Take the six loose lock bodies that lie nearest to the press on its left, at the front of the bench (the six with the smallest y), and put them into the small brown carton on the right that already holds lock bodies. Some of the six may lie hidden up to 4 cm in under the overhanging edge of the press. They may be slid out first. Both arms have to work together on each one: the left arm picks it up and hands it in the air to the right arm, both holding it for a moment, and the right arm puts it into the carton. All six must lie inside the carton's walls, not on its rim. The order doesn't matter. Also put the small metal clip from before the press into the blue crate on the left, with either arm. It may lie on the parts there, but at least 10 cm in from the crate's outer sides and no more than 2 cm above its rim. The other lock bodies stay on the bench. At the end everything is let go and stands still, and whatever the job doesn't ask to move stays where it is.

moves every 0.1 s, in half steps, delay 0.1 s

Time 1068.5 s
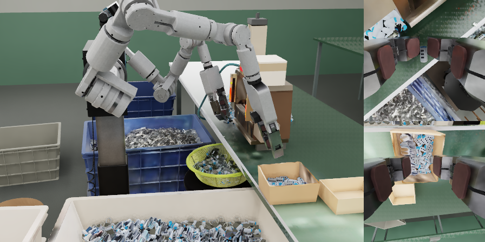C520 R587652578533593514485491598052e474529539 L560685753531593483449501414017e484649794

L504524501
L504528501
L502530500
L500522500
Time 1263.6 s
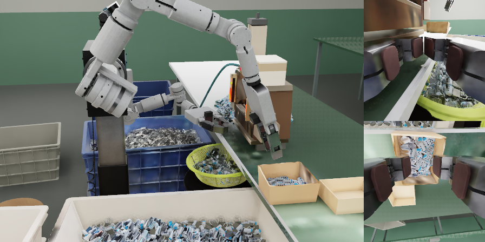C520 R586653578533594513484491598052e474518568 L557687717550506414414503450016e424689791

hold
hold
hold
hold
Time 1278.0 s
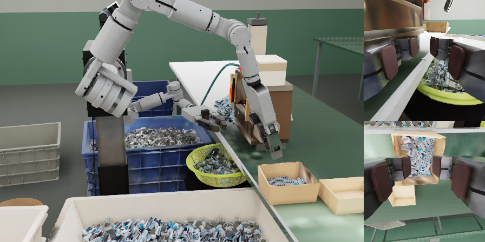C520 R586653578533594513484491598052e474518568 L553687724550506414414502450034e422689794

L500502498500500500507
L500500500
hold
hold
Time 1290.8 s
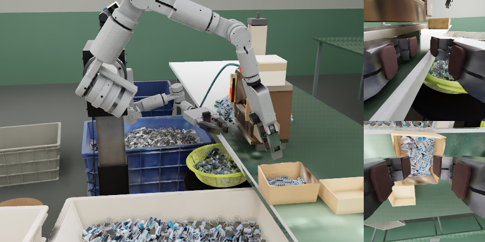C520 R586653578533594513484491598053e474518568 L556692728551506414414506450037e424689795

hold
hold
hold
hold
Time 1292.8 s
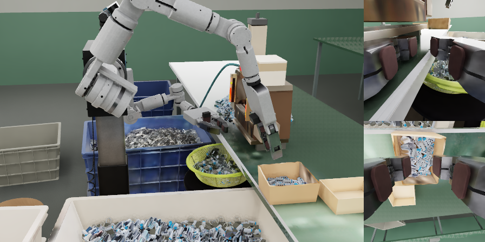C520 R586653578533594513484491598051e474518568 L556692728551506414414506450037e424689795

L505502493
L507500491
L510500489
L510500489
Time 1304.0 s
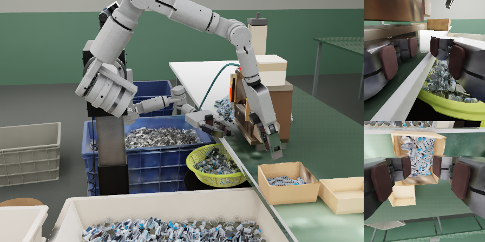C520 R586653578533594513484491598051e474518568 L558692717550506414414503450037e424689791

hold
hold
hold
hold
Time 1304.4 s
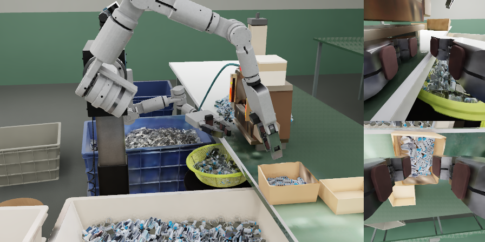C520 R586653578533594513484491598052e474518568 L558692717550506414414503450037e424689791

hold
hold
hold
hold
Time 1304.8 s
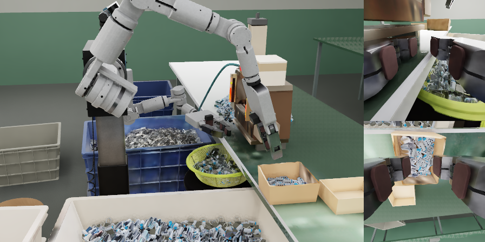C520 R586653578533594513484491598053e474518568 L558692717550506414414503450037e424689791

hold
hold
hold
hold
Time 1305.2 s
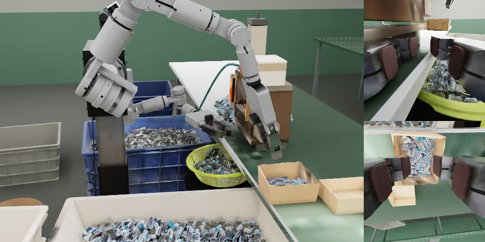C520 R586653578533594513484491598052e474518568 L558692717550506414414503450037e424689791

hold
hold
hold
hold
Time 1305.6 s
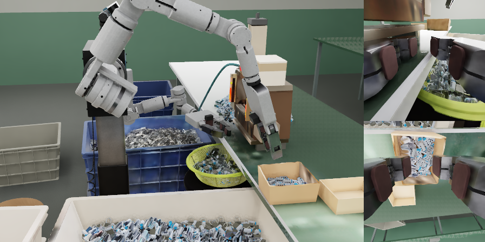C520 R586653578533594513484491598051e474518568 L558692717550506414414503450037e424689791

hold
hold
hold
hold
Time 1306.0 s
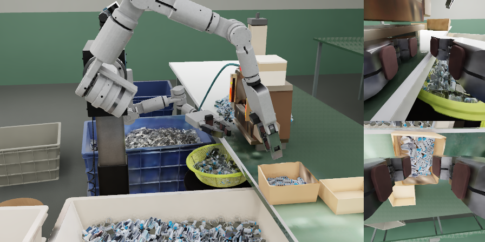C520 R586653578533594513484491598052e474518568 L558692717550506414414503450037e424689791

hold
hold
hold
hold
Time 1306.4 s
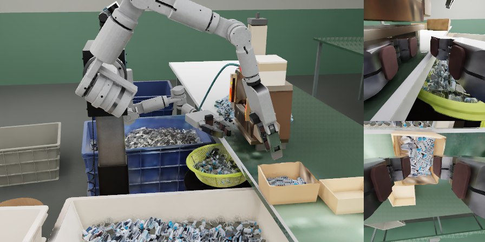C520 R586653578533594513484491598053e474518568 L558692717550506414414503450037e424689791

hold
hold
hold
hold
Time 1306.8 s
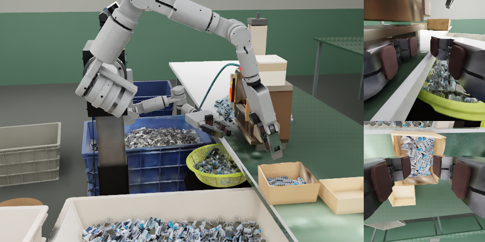C520 R586653578533594513484491598052e474518568 L558692717550506414414503450037e424689791

hold
hold
hold
hold
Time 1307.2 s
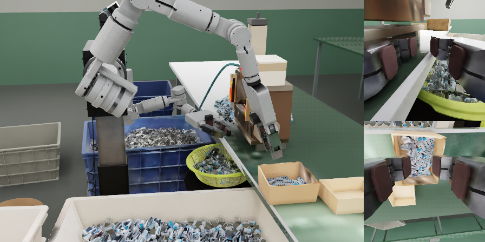C520 R586653578533594513484491598052e474518568 L558692717550506414414503450037e424689791

hold
hold
hold
hold
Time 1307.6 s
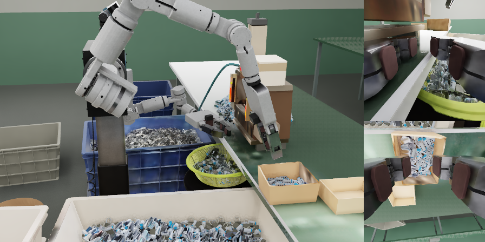C520 R586653578533594513484491598053e474518568 L558692717550506414414503450037e424689791

hold
hold
hold
hold
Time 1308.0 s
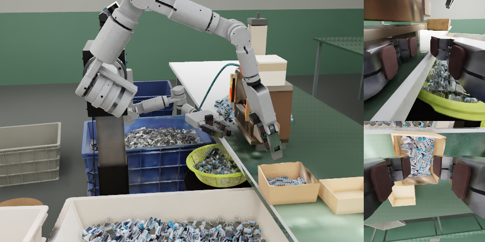C520 R586653578533594513484491598052e474518568 L558692717550506414414503450037e424689791

hold
hold
hold
hold
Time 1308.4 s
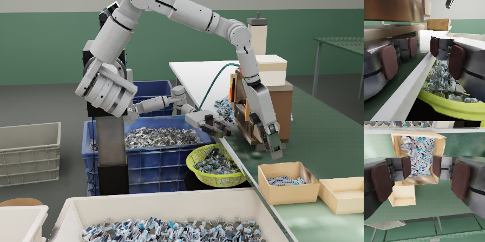C520 R586653578533594513484491598051e474518568 L558692717550506414414503450037e424689791

hold
hold
hold
hold
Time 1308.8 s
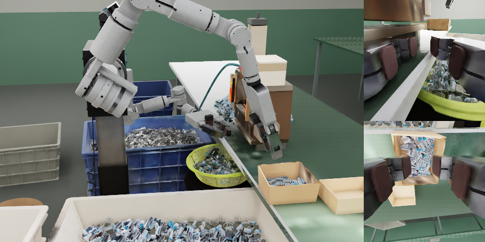C520 R586653578533594513484491598052e474518568 L558692717550506414414503450037e424689791

hold
hold
hold
hold
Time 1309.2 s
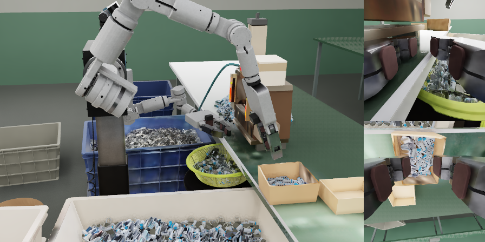C520 R586653578533594513484491598053e474518568 L558692717550506414414503450037e424689791

hold
hold
hold
hold
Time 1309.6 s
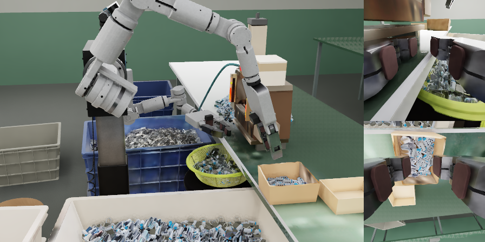C520 R586653578533594513484491598052e474518568 L558692717550506414414503450037e424689791

hold
hold
hold
hold
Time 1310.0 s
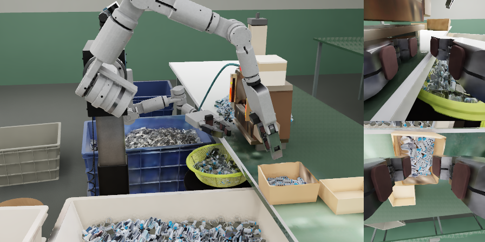C520 R586653578533594513484491598052e474518568 L558692717550506414414503450037e424689791

L500502500500500502495
L500502500500500502495
hold
hold
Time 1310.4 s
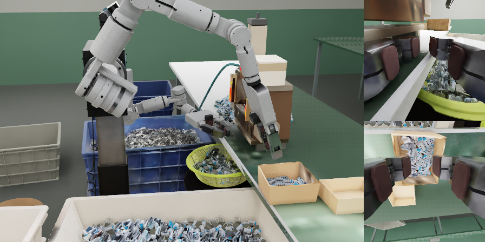C520 R586653578533594513484491598053e474518568 L558692717550506414414503450030e424689791

L500502500500500500496
L500502498500500500495
hold
hold
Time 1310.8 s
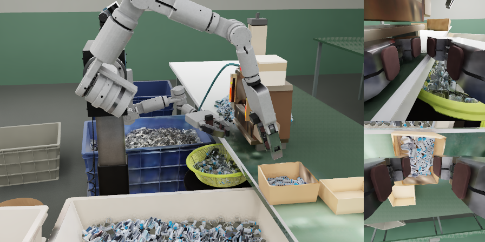C520 R586653578533594513484491598052e474518568 L558692717551506414414504450023e425689791

L500500500500500500495
hold
hold
L500500498
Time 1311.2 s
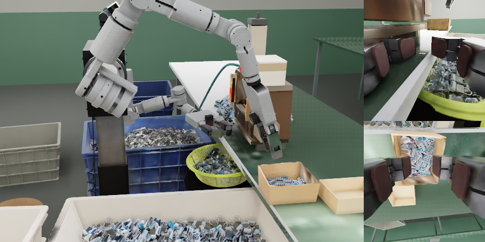C520 R586653578533594513484491598051e474518568 L559692717551506414414504450017e425689791

hold
Le501500510
Le501500510
hold
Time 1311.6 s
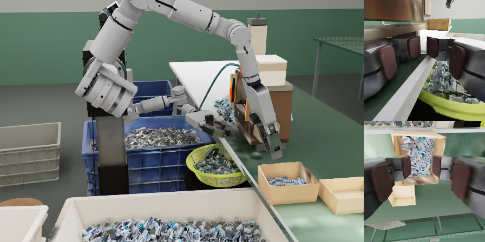C520 R586653578533594513484491598052e474518568 L559692717551506414414504450018e425689792

hold
hold
hold
hold
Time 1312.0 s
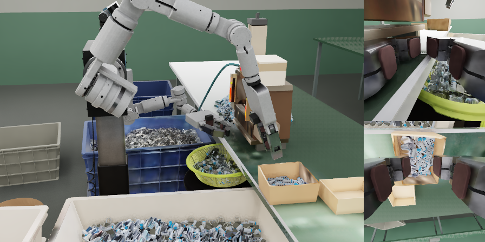C520 R586653578533594513484491598053e474518568 L559692717551506414414504450018e424689792

hold
hold
hold
hold
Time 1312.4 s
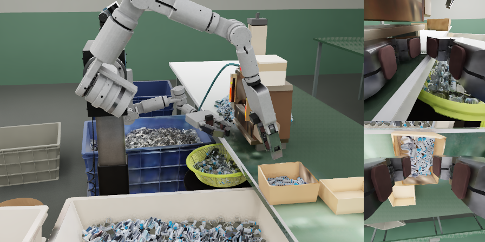C520 R586653578533594513484491598051e474518568 L559692717551506414414504450018e424689792

hold
hold
hold
hold
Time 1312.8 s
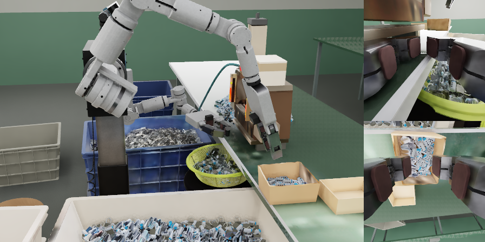C520 R586653578533594513484491598052e474518568 L559692717551506414414504450018e424689792

hold
hold
hold
hold
